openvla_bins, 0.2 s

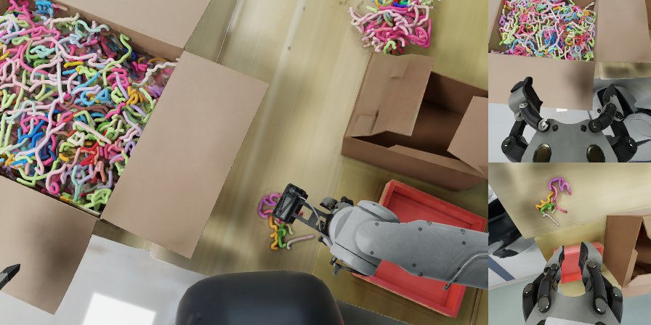R 169 110 1063, -10 -3 99, 48 -88 2, 27. L -452 155 917, 27 -60 75, 94 32 -9, 121. Camera 1259, 0 -22 -98

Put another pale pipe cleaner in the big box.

123 135 139 124 129 113 60 128 128 128 128 128 128 255
